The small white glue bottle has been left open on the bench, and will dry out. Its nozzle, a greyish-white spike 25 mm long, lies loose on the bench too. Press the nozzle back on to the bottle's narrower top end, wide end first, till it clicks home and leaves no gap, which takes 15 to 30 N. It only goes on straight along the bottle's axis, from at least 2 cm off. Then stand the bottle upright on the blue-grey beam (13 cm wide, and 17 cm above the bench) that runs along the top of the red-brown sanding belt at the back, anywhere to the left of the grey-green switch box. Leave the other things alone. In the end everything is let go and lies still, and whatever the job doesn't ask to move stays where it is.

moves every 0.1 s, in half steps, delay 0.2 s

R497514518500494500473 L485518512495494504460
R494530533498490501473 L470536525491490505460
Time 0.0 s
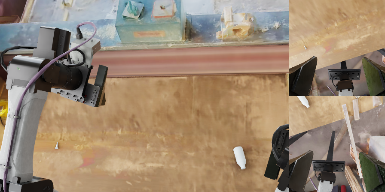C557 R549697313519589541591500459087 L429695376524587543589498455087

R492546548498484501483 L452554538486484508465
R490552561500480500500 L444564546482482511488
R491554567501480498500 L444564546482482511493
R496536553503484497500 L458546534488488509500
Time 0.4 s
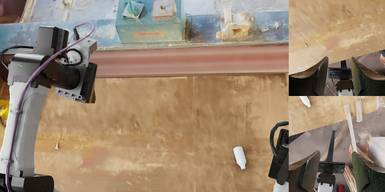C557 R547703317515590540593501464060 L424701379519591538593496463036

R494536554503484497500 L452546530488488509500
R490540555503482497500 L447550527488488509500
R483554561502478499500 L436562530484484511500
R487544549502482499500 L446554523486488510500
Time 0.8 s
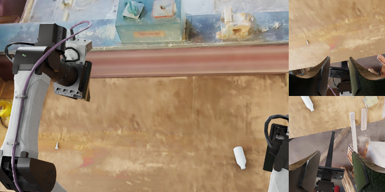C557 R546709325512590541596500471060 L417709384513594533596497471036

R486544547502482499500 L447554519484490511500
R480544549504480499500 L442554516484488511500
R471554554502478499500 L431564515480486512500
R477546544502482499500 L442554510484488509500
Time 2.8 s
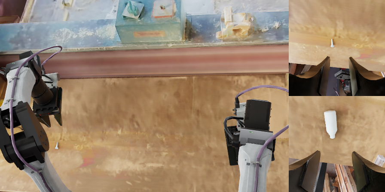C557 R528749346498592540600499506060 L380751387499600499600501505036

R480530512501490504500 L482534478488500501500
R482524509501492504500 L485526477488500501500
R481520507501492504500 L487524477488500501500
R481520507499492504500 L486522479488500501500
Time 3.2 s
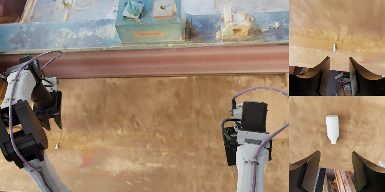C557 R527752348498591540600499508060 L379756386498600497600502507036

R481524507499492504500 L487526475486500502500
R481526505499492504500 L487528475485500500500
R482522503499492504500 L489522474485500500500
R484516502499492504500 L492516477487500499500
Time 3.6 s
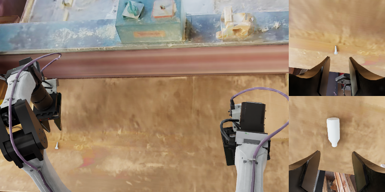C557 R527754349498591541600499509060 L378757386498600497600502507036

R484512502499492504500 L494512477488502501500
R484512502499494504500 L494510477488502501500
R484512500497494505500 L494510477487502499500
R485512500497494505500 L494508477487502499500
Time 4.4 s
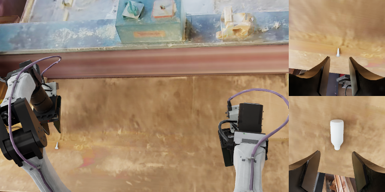C557 R525756349495591540599500512060 L376760385498600494600503507036

L502498491
L503498495
hold
hold
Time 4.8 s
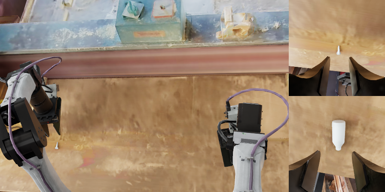C557 R525756349495591540599500513060 L376760383498600492600503507036

hold
hold
R503510503 L498510494498500499500
R503520510500498500500 L499520488493500498500
R504528515 L497528482489502497500
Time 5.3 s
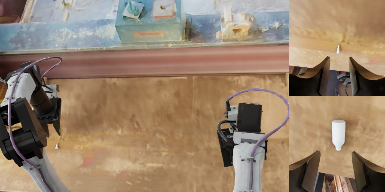C557 R525756349495592540599500513060 L376760383498600491600503507036

R505530519502496499500 L494532479486502495500
R504528524 L495528481488502495500
R503526524506496500500 L495524481491502496500
R501516520506498500500 L496514487493502498500
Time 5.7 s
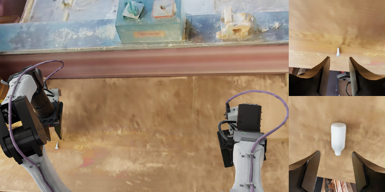C557 R525762351494592538599501514060 L376765380500599485600501506036

R501514518 L498510492
R501512518 L497508497
R500514516 L497508497498500499500
R499512513 L497508497
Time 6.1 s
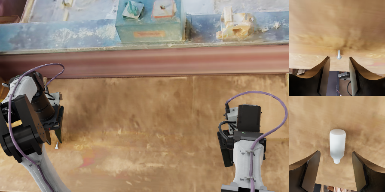C557 R525765353493592539599501515060 L376766379501598482600500506036

R499510513 L498512499
R498510515 L498510501498500499500
R497510513 L498510501
R497506511 L498510501
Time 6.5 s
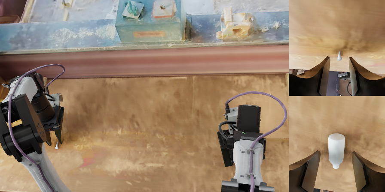C557 R525767354494592539599501515060 L376767378501598480600500506036

R498500509 L497508503498500501500
R498498509 L497506503
R498498509 L497504503
R498498507 L497500505
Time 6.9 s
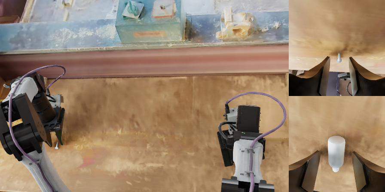C557 R525768354493592539599501515060 L376769378502598479600500506036

R499500502 L498498507
L498498507
L498498507
L498498507
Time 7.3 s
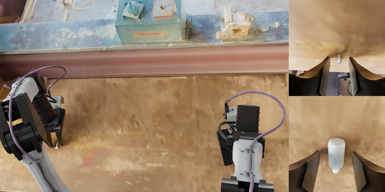C557 R525768355493591540599500515060 L376769377502598478600500506036

L498498507
L498498507
L497498505
hold
hold
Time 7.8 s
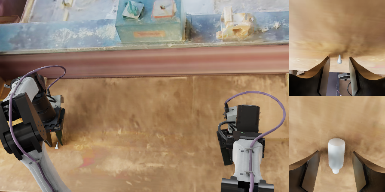C557 R525768355493591540599500515060 L376769378501598479600500506036

hold
hold
R500500500498500501460 L500504500502500499464
R500500500498500501460 L500508500500500500464
R500500500500500500460 L500508500500500500483
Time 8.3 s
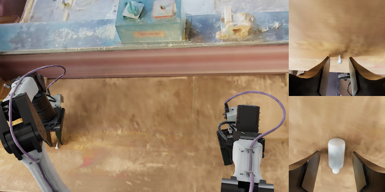C557 R525768355493591540599500515052 L376769378501598479600500506027

R500498500500500500473 L500508500502500499494
R500498500500500500474 L500508500502500499494
R500498500500500500474 L500508500502500499494
L500508500
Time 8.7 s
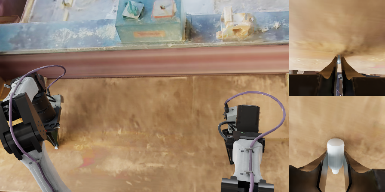C557 R525768355493591540599500515027 L376769378501598479600500506007

L500508500
L500508500
L500508500
L500508500
L500508500
L500508500
L500508500
R501472502 L502482501
R499444502 L504456501500504500494
R494422510505498503490 L531436506502518506494
R493408519509496504490 L557414509501532512494
R487404520514494505490 L579412509503544518494
R483402521516492506490 L594412509505550519494
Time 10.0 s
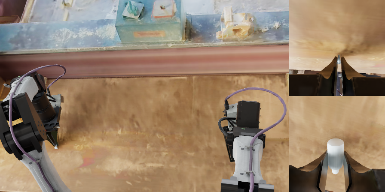C557 R525764356492592539599502516027 L376768378500598478600501503007

R479404522518490505490 L589422498506550521494
R478408525519490507490 L579436485502548522494
R475412523521490507490 L574442475502548522494
R477414523521490507490 L572442476504548524494
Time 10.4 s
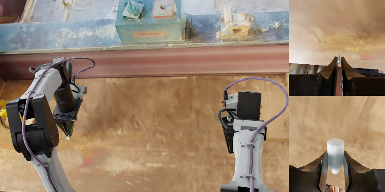C557 R523754360488589544598504518027 L393760382485597484596511474007

R477412521520488505490 L570440477508548523494
R477410523520488505490 L569440479512548522494
R477410521522488504490 L566442476514548521494
R478412517522488504490 L563444474517548522494
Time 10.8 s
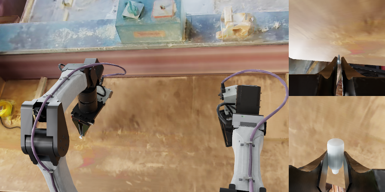C557 R520749363483587547597507521027 L405757380474596489586519453007

R477412515522486504490 L562444475518548522494
R475408515522486504490 L560446475520548519494
R473404516524486506490 L556446476522546519494
R471402514524484506490 L553448475523548516494
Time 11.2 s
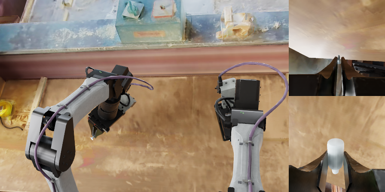C557 R518743366479584551596509525027 L417753375463593501569528433007

R466398513524482506490 L553448475525548516494
R464394512524482506490 L551448474527548513494
R459390509525480508490 L548448472528548513494
R454388504525478510490 L548448470530546510494
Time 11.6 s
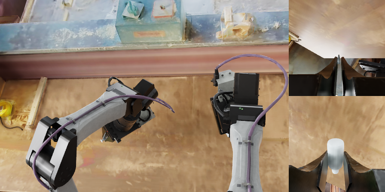C557 R514735369473579555595512530027 L427749370458589518546538420007

R446384500528476511490 L545450469530548510494
R439380498528472513490 L543450469532546510494
R429380492527468515490 L538452471531546508494
R425380490525466516490 L536452472531544506494
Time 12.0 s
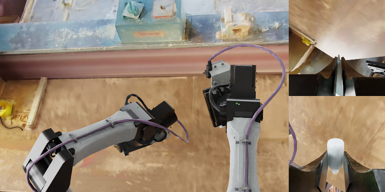C557 R507724371462573558590515540027 L436745362460583539518549415007

R438404486520472513490 L524456483526532503494
R432418479516470514490 L524456483525532501494
R425428475513468517490 L525458479527534501494
R433434477512470515490 L521460480525530501494
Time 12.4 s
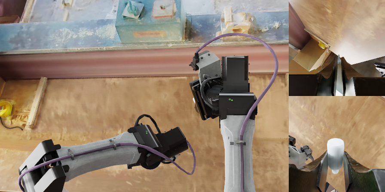C557 R498713371450565557583518552027 L441743357466577553499556417007

R423440476509468516490 L523458477527532499494
R418452473505464519490 L523458479529534498494
R425464475503468518490 L517460481526530497494
R430482478498468517490 L518460483524528496494
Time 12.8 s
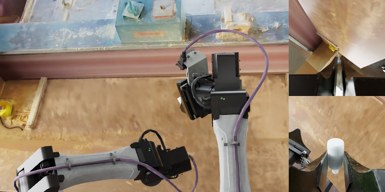C557 R487705368438559551574523563027 L445741353474572565482562424007

R438494478494472514490 L515460488521524494494
R438496478494472514490 L517462485522526496494
R437494474494472516490 L518462483521526494494
R436496472492472517490 L516464483523526494494
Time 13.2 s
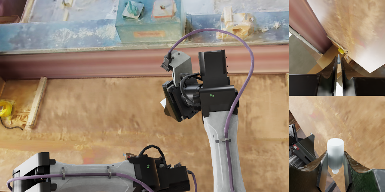C557 R477705366427556540563531571027 L447739349482567572472567431007

R436498472492472517490 L514464484523526494494
R436500472490472517490 L512462482523526494494
R436502470490472515490 L514462482523526492494
R438504469488472516490 L514462484523526492494
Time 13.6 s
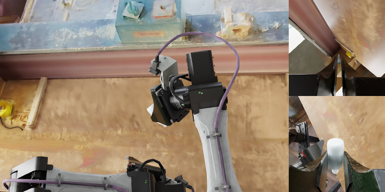C557 R468707362420553528552540576027 L449738345491562578462571440007

R439506467486474516490 L514462484522526490494
R442508464484474517490 L514462484520526490494
R442508464484476517490 L514462482520526490494
R435512460480472518490 L515462477524530489494
